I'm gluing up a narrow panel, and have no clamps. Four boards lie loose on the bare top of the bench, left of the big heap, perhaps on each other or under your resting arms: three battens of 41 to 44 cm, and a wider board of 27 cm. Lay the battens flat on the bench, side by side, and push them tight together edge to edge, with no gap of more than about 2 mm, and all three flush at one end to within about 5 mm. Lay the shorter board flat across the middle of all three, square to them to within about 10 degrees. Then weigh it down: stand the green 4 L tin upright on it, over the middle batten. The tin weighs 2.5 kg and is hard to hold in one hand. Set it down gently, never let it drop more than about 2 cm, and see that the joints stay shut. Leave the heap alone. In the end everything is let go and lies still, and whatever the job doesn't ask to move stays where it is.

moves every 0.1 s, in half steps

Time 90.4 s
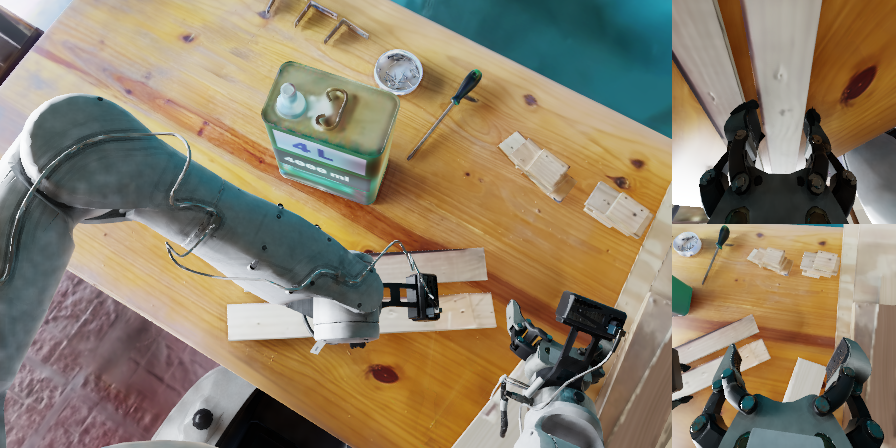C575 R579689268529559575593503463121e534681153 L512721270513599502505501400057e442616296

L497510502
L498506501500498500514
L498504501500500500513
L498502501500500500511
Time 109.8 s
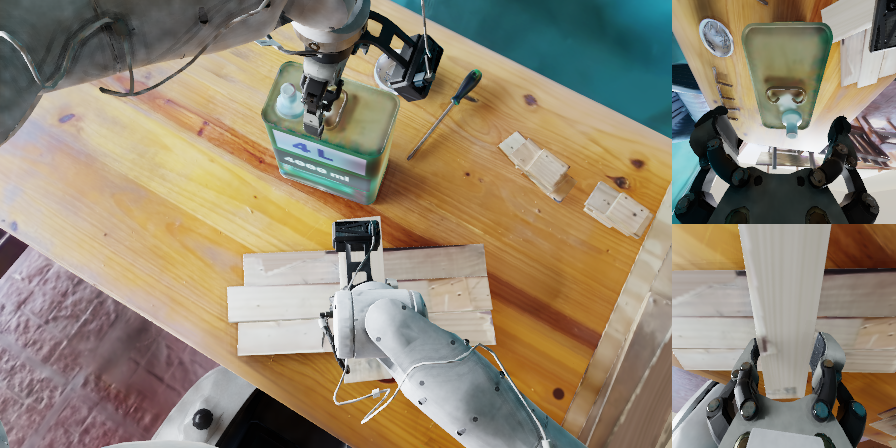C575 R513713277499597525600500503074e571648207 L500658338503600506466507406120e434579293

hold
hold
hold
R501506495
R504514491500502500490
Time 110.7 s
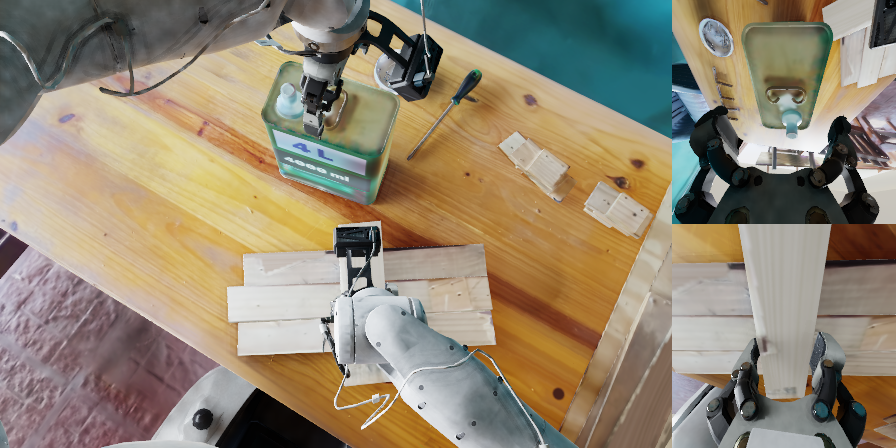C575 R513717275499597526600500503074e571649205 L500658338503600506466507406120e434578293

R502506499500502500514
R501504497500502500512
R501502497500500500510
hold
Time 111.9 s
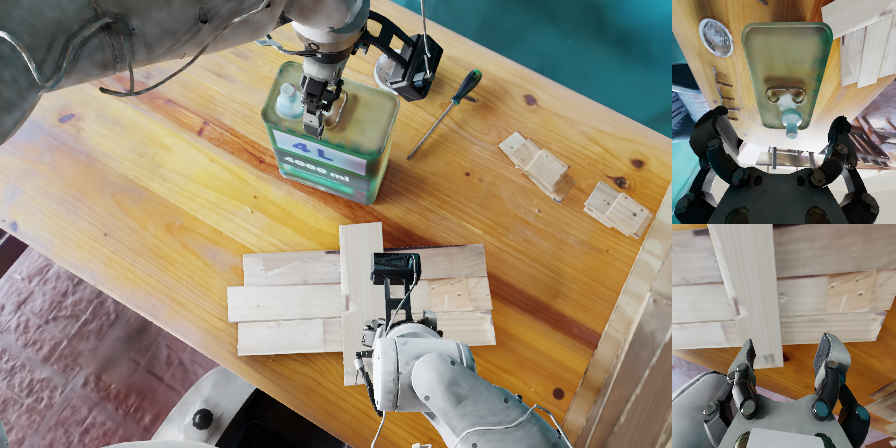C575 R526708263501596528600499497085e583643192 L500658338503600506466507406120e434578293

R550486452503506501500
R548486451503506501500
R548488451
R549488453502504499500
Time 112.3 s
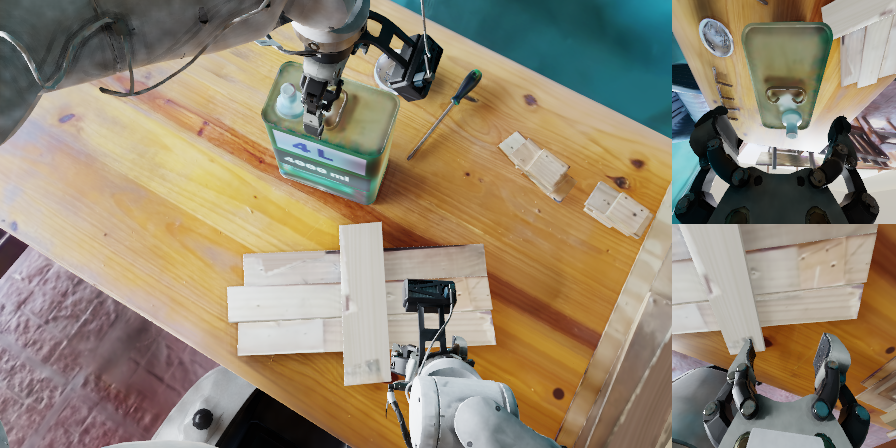C575 R536705254502595530600499494085e589639178 L500658338503600506466507406120e434578293

R549488453502506499500
R548488451503506501500
R549486453503506501500
R549488453502506499500
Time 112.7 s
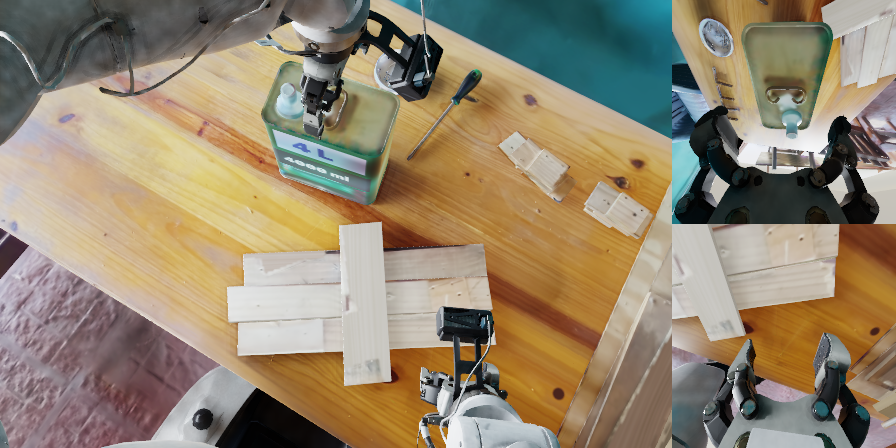C575 R546702245504595532599499490085e591634163 L500658338503600506466507406120e434578293

R529492471
R524494474500504500500
R524492474e496488454
R528494472501504502500e494486450
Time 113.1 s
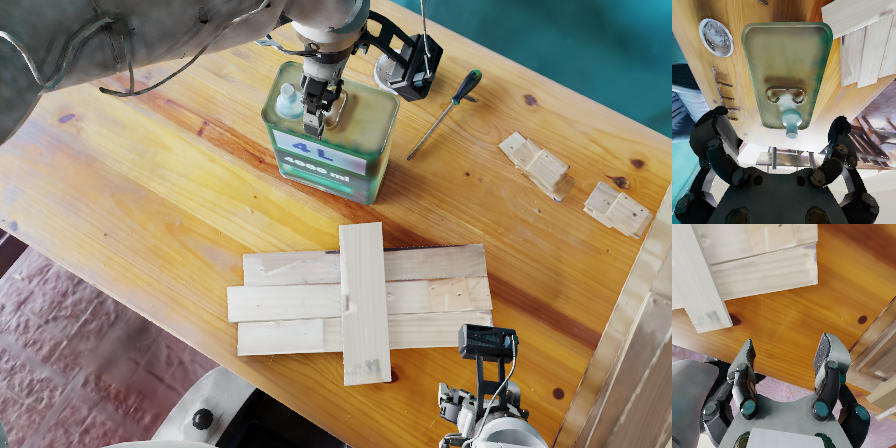C575 R551701240505594533599499488085e592631154 L500658338503600506466507406120e434578293

R519496477
R515498482
R512496486500502500500
R511496487
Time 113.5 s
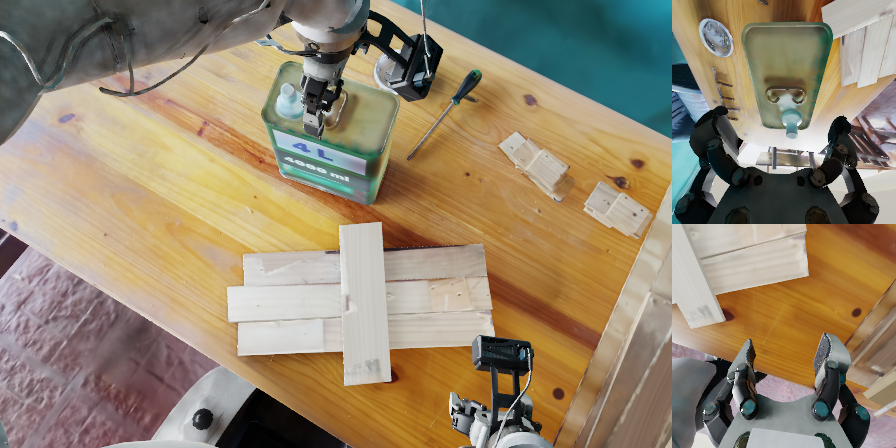C575 R554700237505594533599500486085e591628149 L500658338503600506466507406120e434578293

R511496487
R512498488
R510498489502502499500
R507498491
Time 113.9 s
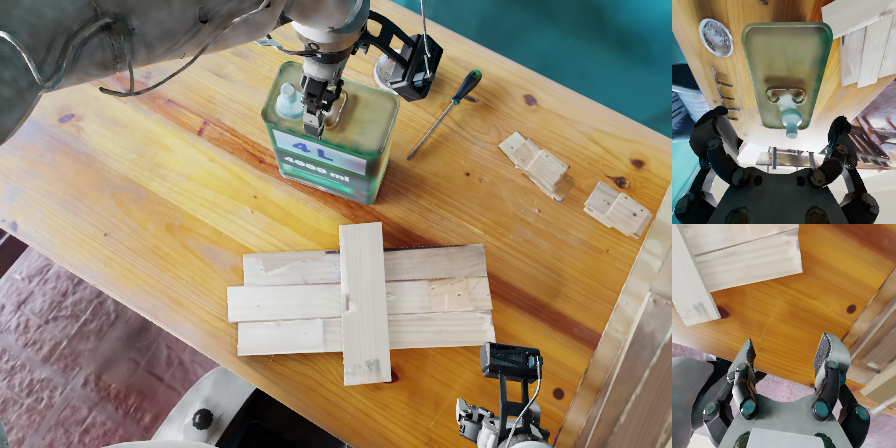C575 R556699235505594534599499486085e591626146 L500658338503600506466507406120e434578293

R503498494
hold
hold
hold
L500506500
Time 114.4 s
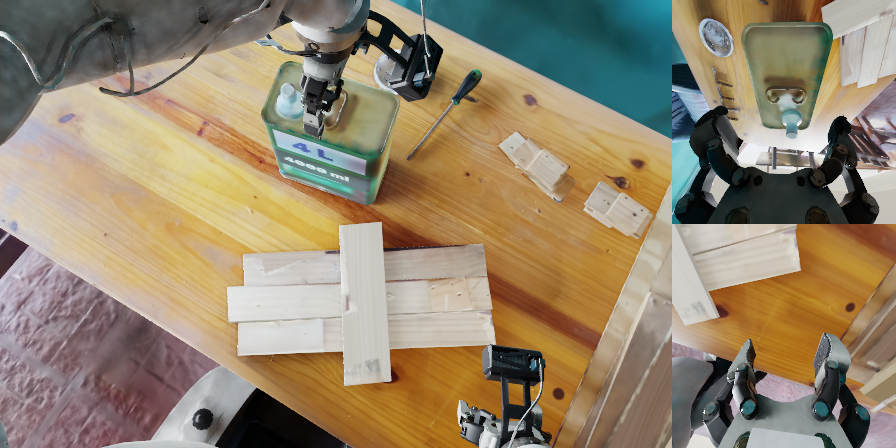C575 R557699234506594534599499485085e590626145 L500658338503600506466507406120e434579293

L502510499498500501500
L499514498
L499516498
L497518499498500501500
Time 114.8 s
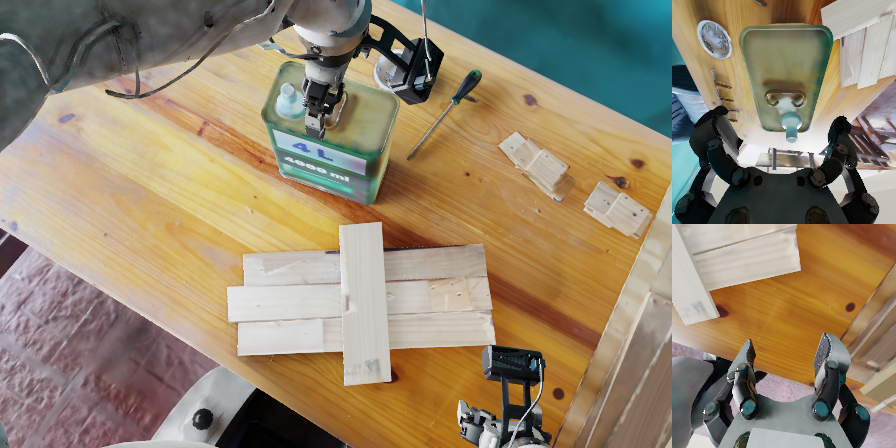C575 R557699234505594534599500485085e590626145 L501660337503600505466506406120e435579293

L497518499496500500500
L498516501
L500516500
L500516500498498501500
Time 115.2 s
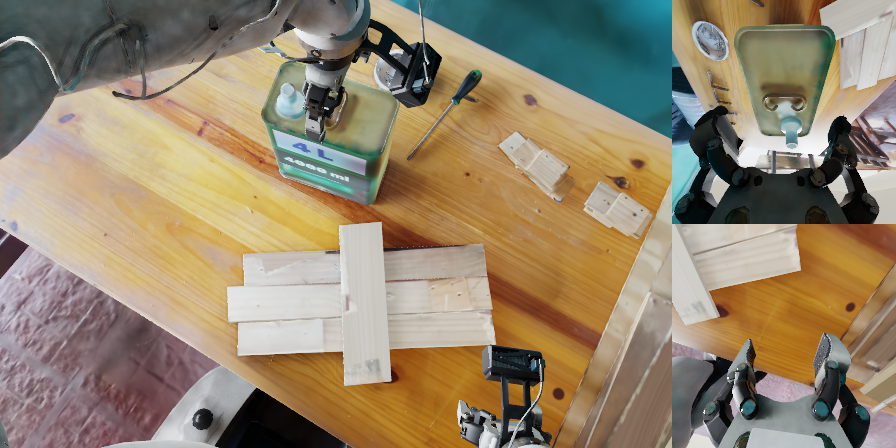C575 R557699234505594534599500485085e590626145 L501663337503600504466504406120e435581294

L499516498
L499516498497500502500
L500516500
L498518501
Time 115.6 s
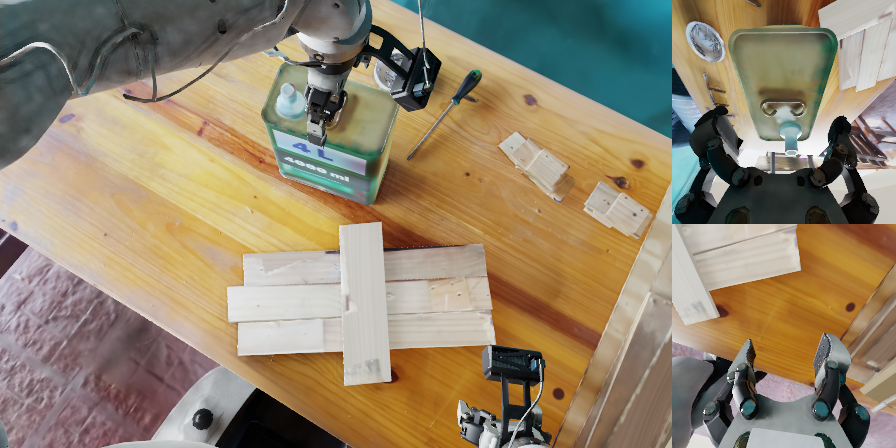C575 R557699234505594534599500485085e590626145 L501665337502600502466503406120e436583294

L498518501498498501500
L497516499
L497516499
L498516501
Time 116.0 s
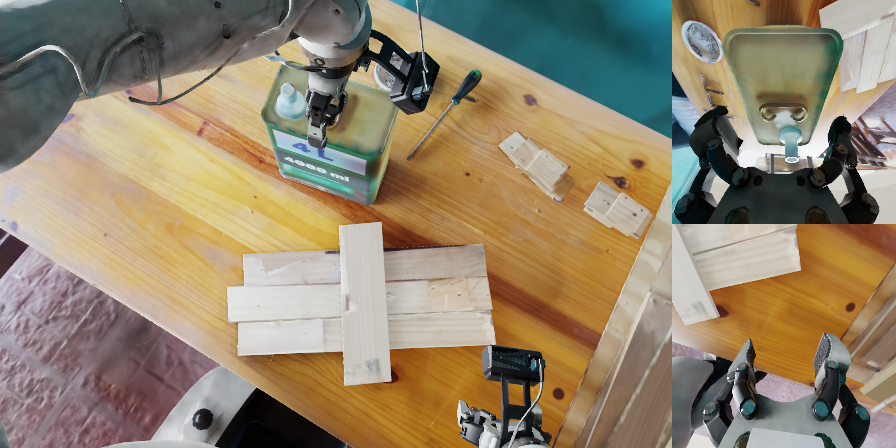C575 R557699234505594534599500485085e590626145 L501668337502600501467502406120e437584294

L498518501
L498516501
L497516499
L498516501
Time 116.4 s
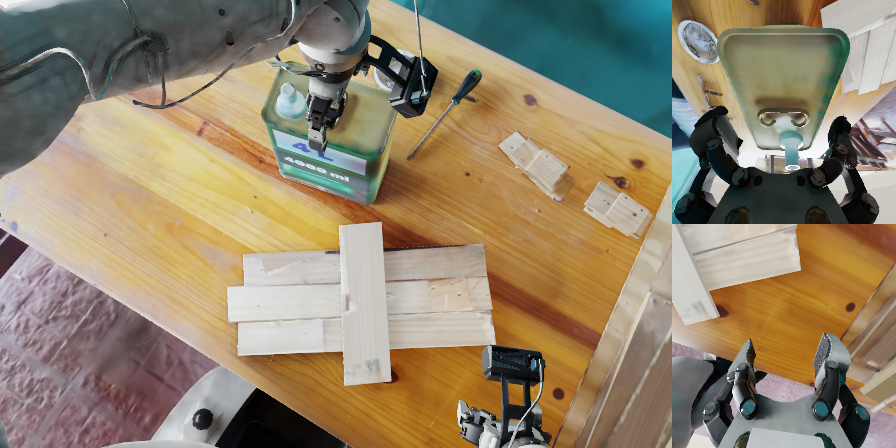C575 R557699234505594534599500485085e590626145 L501671337502600501467502406120e437585295

L497516499
L498516501
L498516501
L497518499
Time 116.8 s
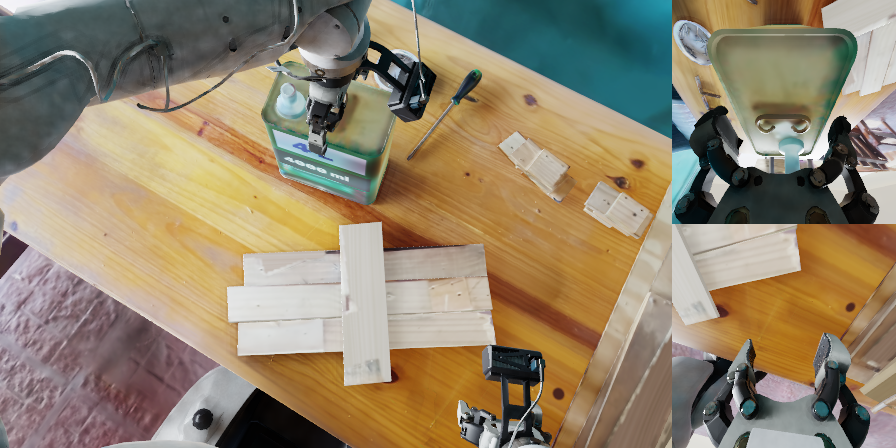C575 R557699234505594534599500485085e590626145 L501673337502600501467502406120e437587295

L497516499
L497512499e499518505
L498512501e497518506
L502514499
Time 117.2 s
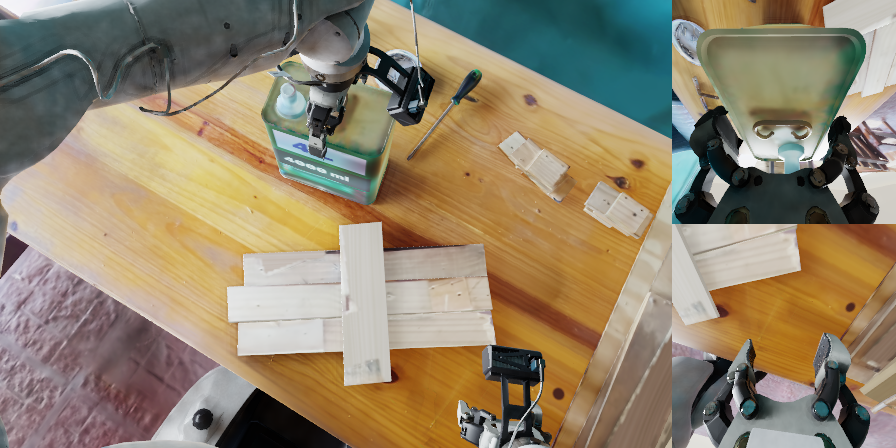C575 R557699234505594534599500485085e590626145 L501676337502600501467502406120e437589296

L500512500
L498510501
L498510501
L500510500
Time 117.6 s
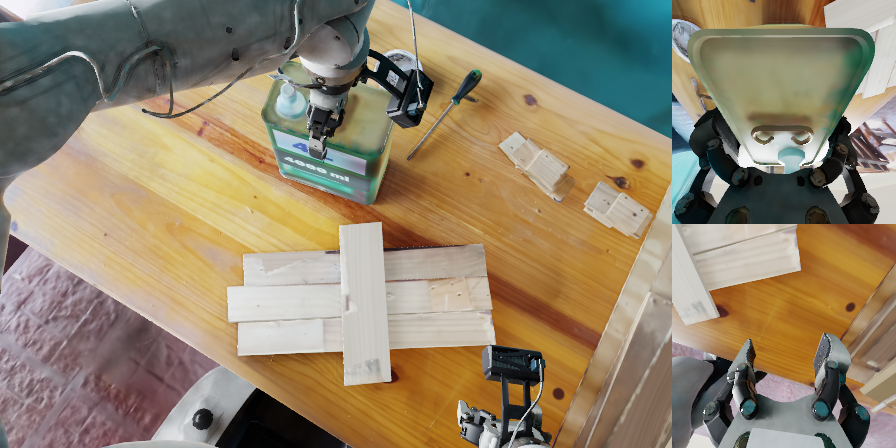C575 R557699234505594534599500485085e590626145 L501677337502600501467502406120e437590296

L498510501
L498512501
L500500500
hold
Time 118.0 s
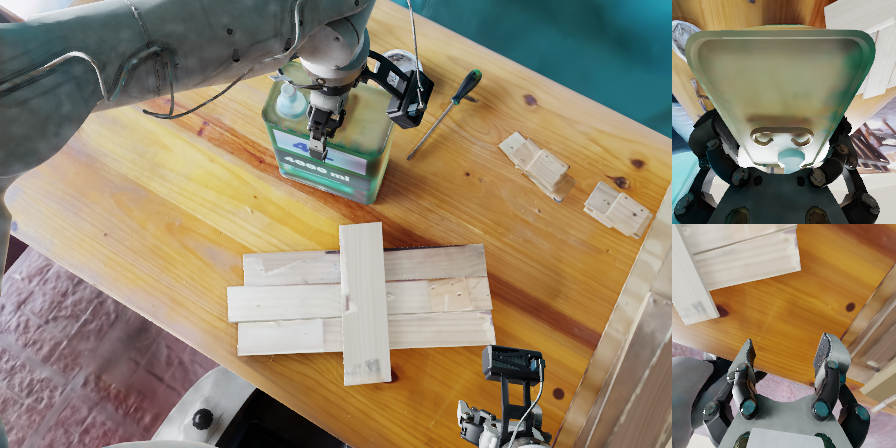C575 R557699234505594534599500485085e590626145 L501677337502600501467502406121e437590296

hold
hold
L500502500500500500460
L500502500500500500460
L500502500500500500460
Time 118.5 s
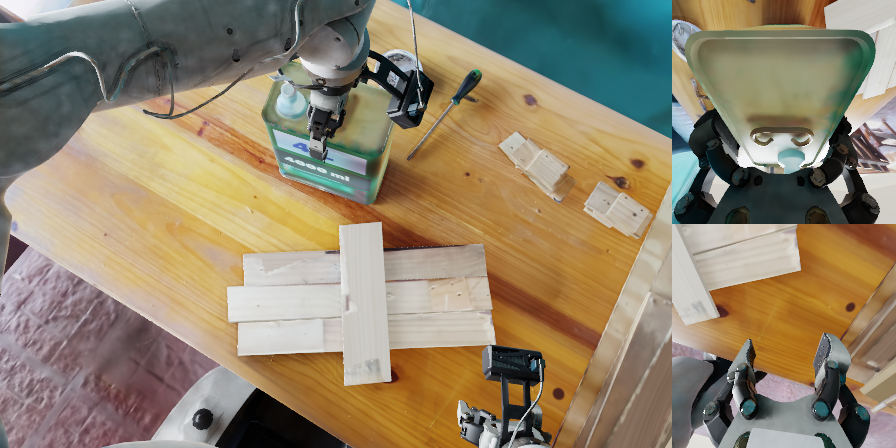C575 R557699234505594534599500485085e590626145 L501677337502600501467502406121e437590296

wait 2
L500496500
L500492500
L500488500
L500484500
L501482502
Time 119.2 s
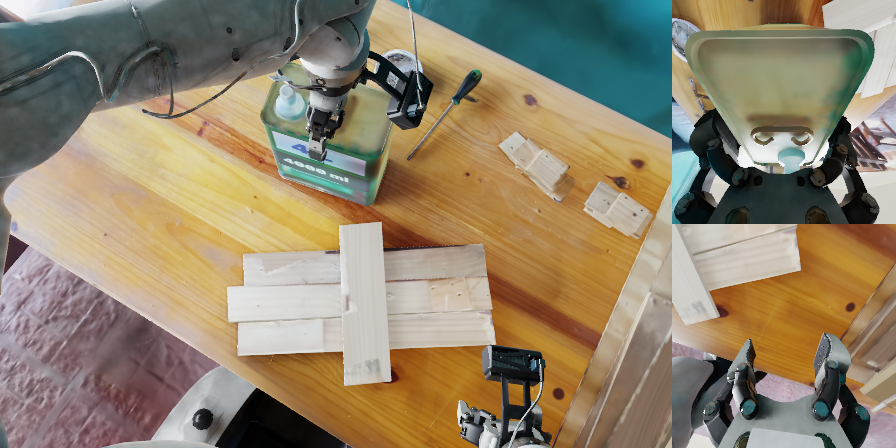C575 R557699234505594534599500485085e590626145 L501677336501600501467501406120e437590296

L502480503
L503476505
L504472507
L504468507502500496460
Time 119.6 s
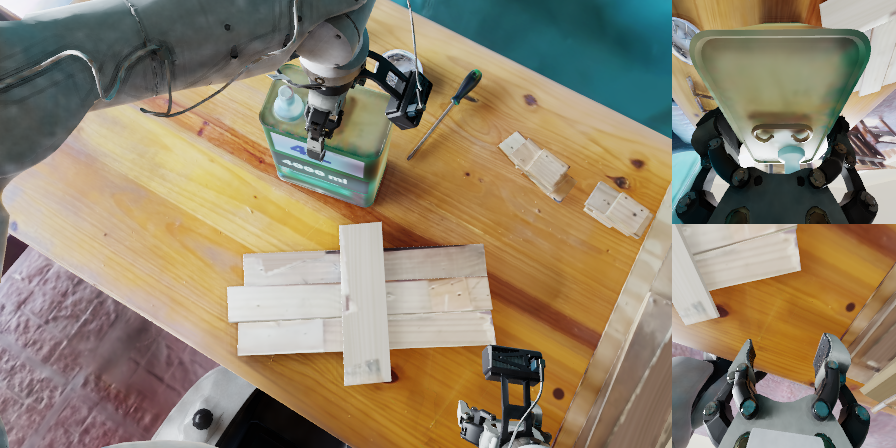C575 R557699234505594534599500485085e590626145 L500676335500600500467500406117e437589296

L507462508502500496460
L508466509502500496460
L509470511
L510474513504500495490
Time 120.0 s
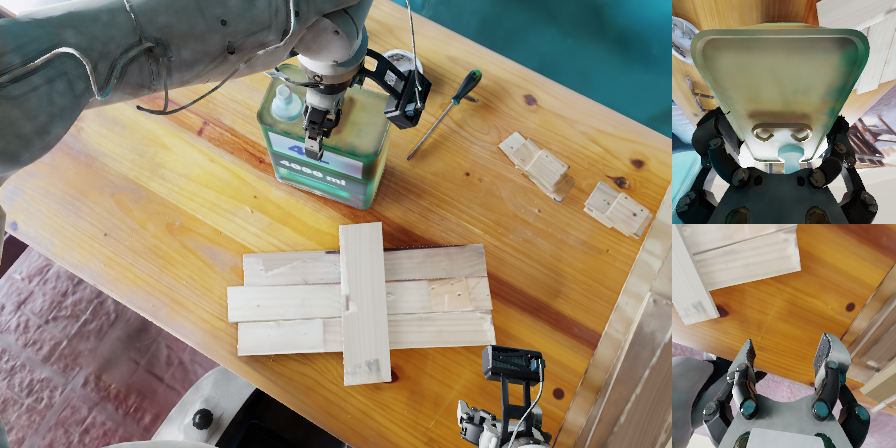C575 R557699234505594534599500485085e590626145 L499675335500600499466499406117e436588296

L512474512
L511474510
L511474510
L510480508
L509484507
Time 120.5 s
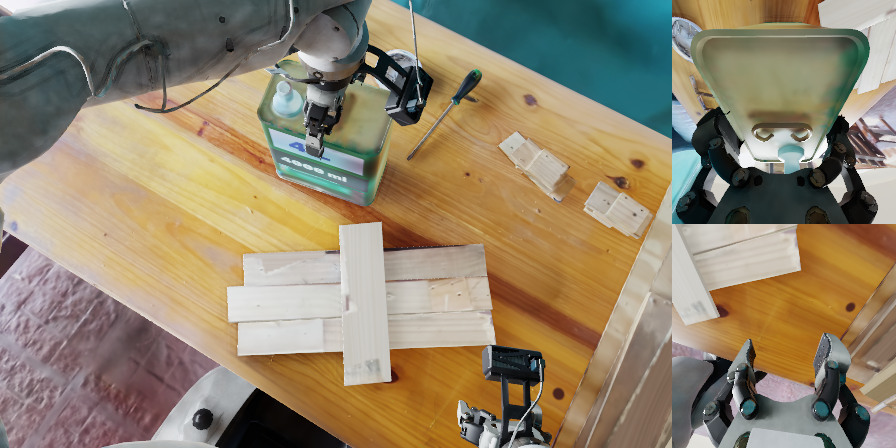C575 R557699234505594534599500485085e590626145 L500673336501600500466500406117e436588296

L508486505
L506488506
L505490504
L504492502
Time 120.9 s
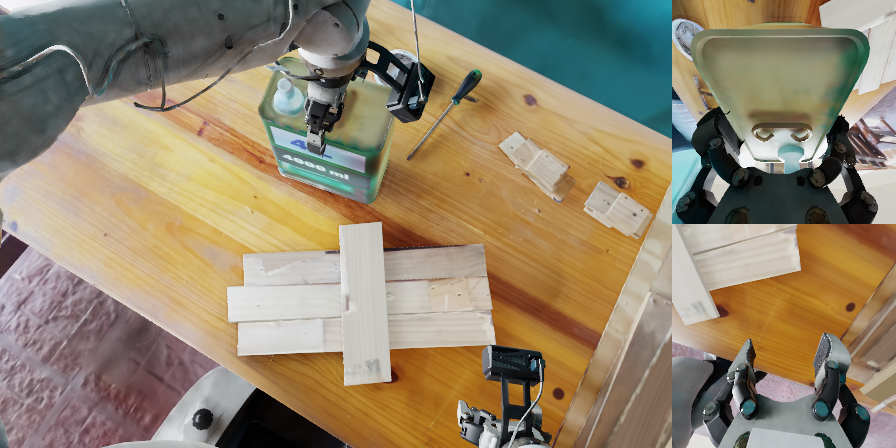C575 R557699234505594534599500485085e590626145 L500672336502600501466501406117e436587296

L503494501
hold
hold
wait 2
L504494486
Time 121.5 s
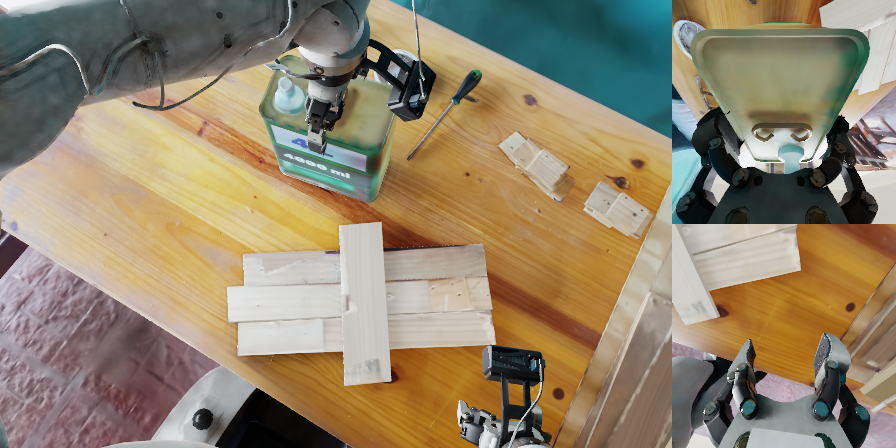C575 R557699234505594534599500485085e590626145 L501672336502600501467502406117e436587295

L506488471501500502490
L510488457
L512492449
L511496440
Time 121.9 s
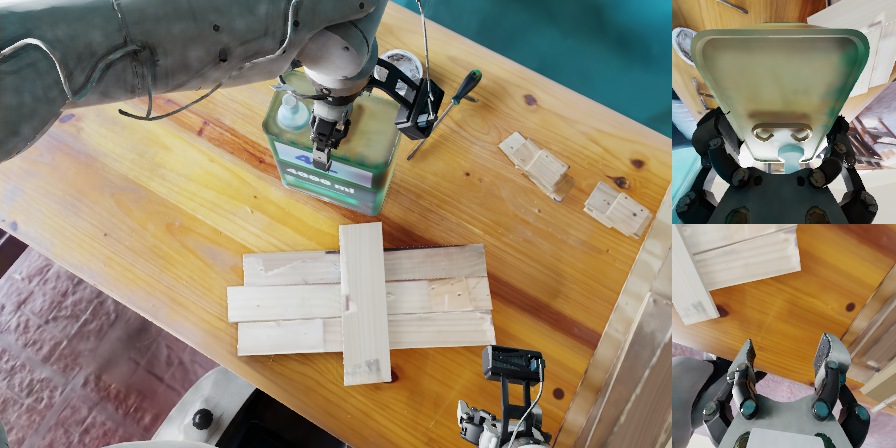C575 R557699234505594534599500485085e590626145 L502670328501600502467502406117e435583295

L512498435
L514500429
L516500428
L514500429
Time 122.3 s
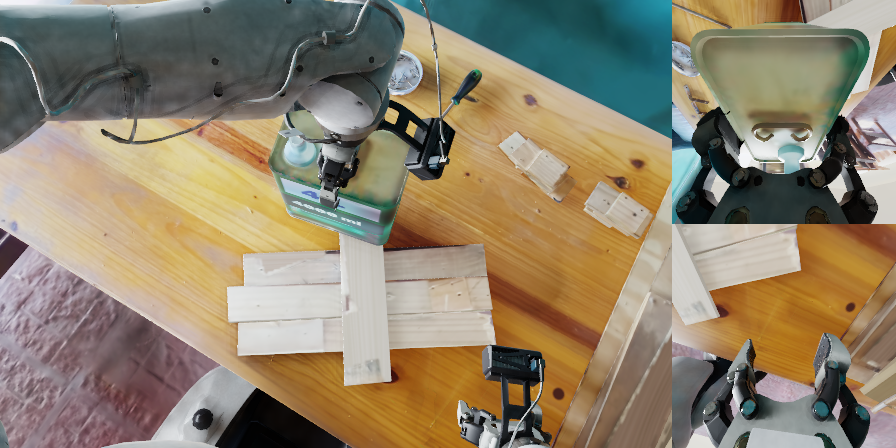C575 R557699234505594534599500485085e590626145 L505670315501600502467502405117e434580293

L514500429
L516500428
L517500427
L516502428
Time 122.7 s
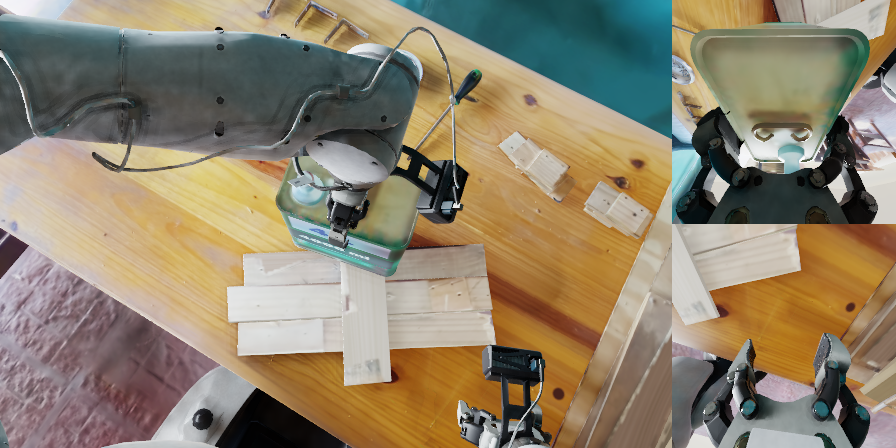C575 R557699234505594534599500485085e590626145 L508669302501600502467502405117e435577292

L514502429
L513502427
L515502426
L515502431
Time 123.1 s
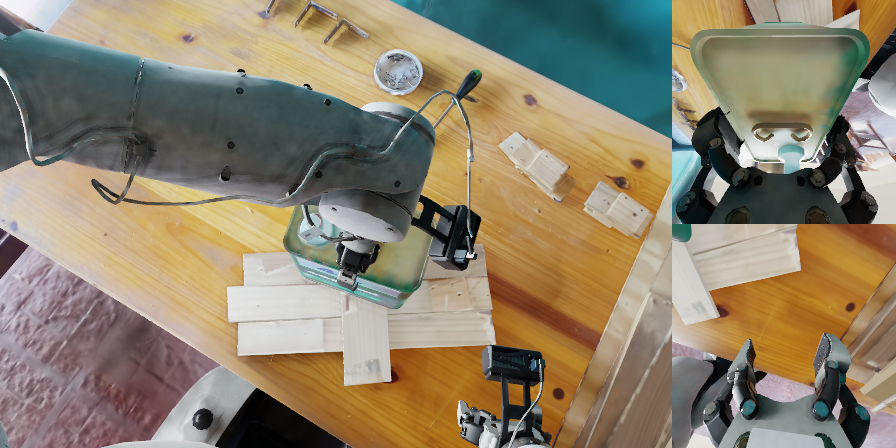C575 R557699234505594534599500485085e590626145 L511669288501600502467502406117e438575290

L513502439
L507502454
L505502462
L505502469
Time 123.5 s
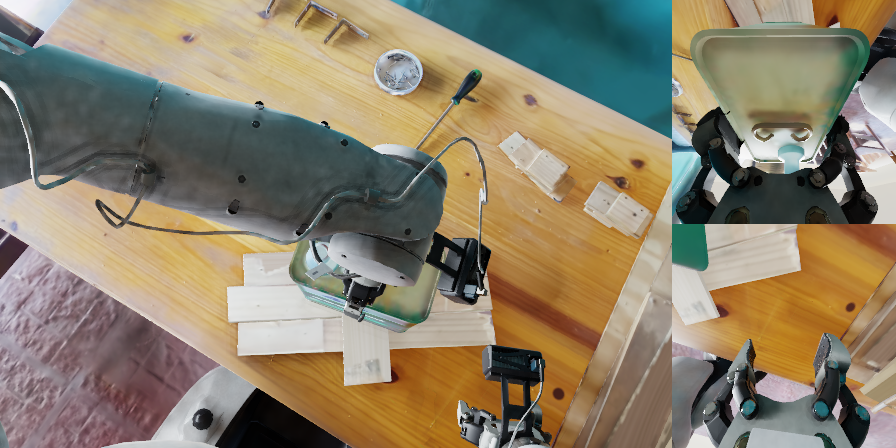C575 R557699234505594534599500485085e590626145 L512669280501600502467502406117e441573288

L504502472
L504502479
L502508487
L500512493
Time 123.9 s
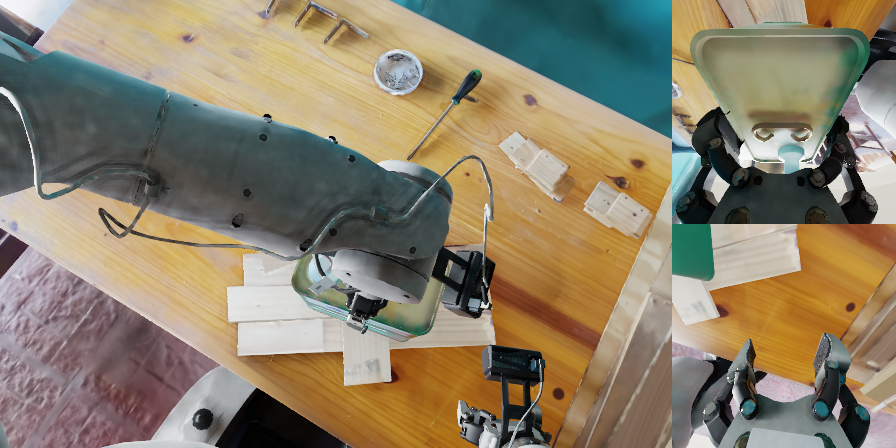C575 R557699234505594534599500485085e590626145 L513669277502600502467502406117e442573288

L500514496
L496518498
L495518496
L496518498
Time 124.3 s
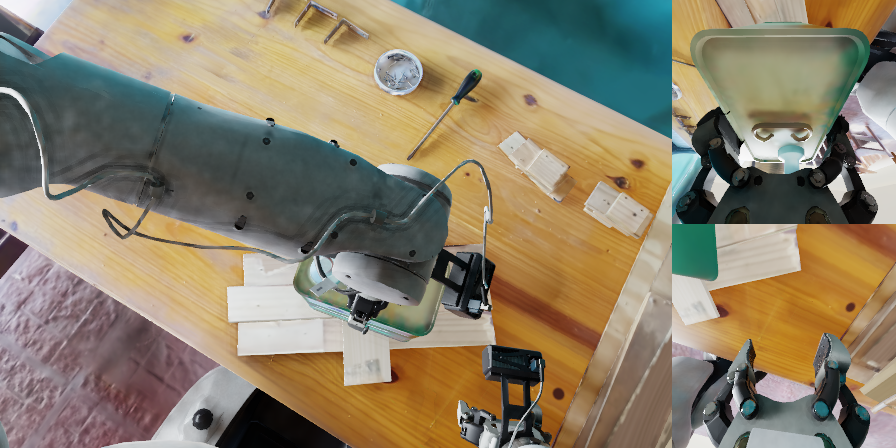C575 R557699234505594534599500485085e590626145 L514671277502600502466503406117e442574288

L495516496
L495516496
L495512499
L496512498
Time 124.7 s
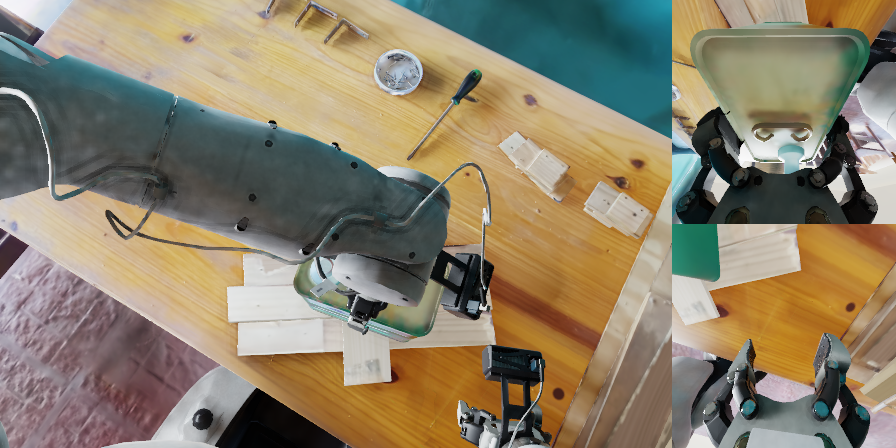C575 R557699234505594534599500485085e590626145 L514672277502600502467503406117e443574288

L495510496
L495510496
L495510496
L496510498
L496508498
L496508498
L495506496
L496506498
L496506498498500501514
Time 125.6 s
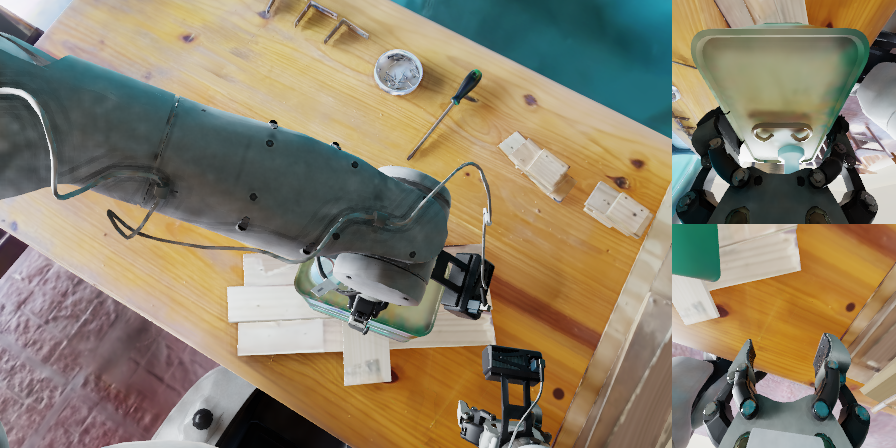C575 R557699234505594534599500485085e590626145 L514672277502600502467503406117e443574288

L496506498498500501505
L495504499
L495502499
L495502499
L495502499
L497502499
L497490499
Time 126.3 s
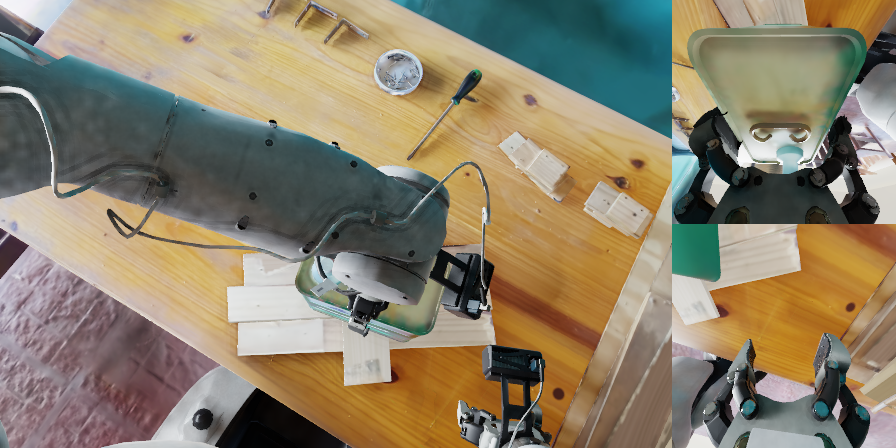C575 R557699234505594534599500485085e590626145 L514672277502600501467502406121e442574288

L497478499
L497456499
L503440501
L505430504
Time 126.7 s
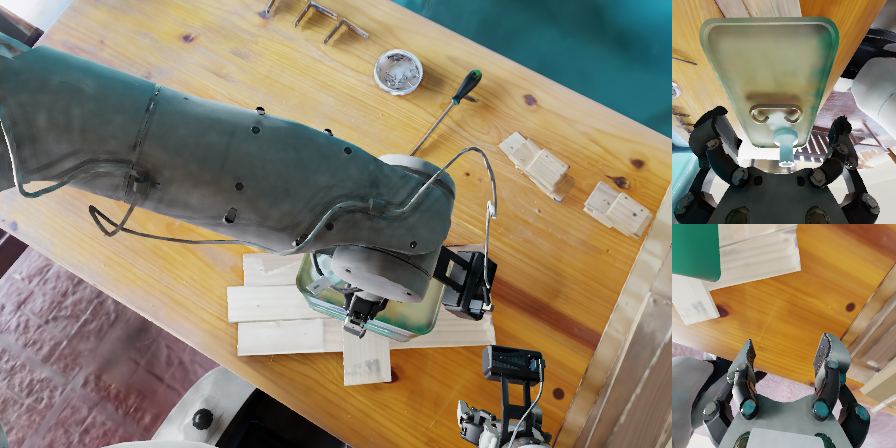C575 R557699234505594534599500485085e590626145 L512664276500600500466500406121e440571287

L502424508
L496422514
L490424518
L484434521
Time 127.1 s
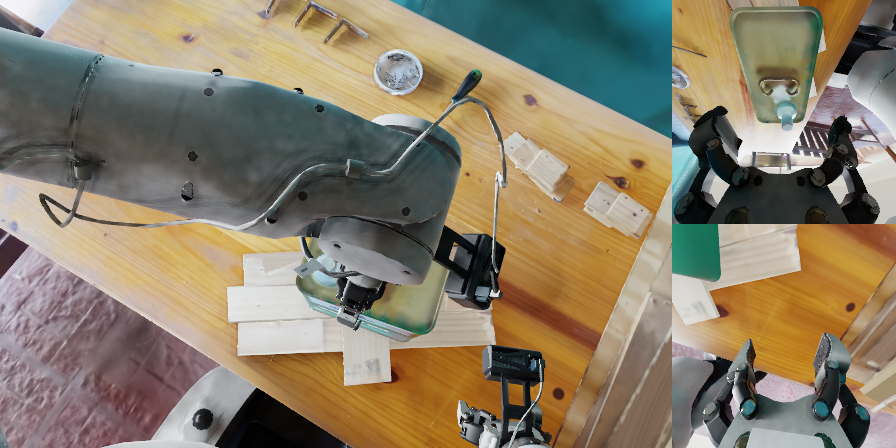C575 R557699234505594534599500485085e590626145 L510651278501600500466501406121e435566286

L480440521e467462480
L489464513e482470481
L498484513
L501498506
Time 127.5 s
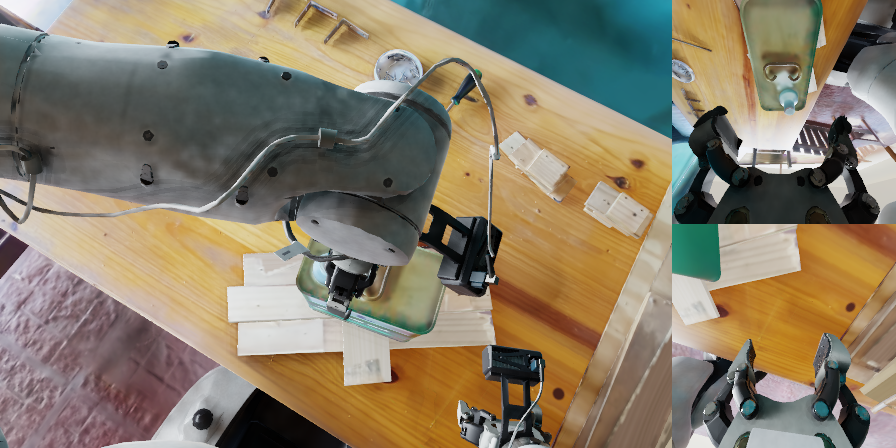C575 R557699234505594534599500485085e590626145 L508645279501600501466501406121e432562283

L502498503
L502496503
L502496503
L502498503
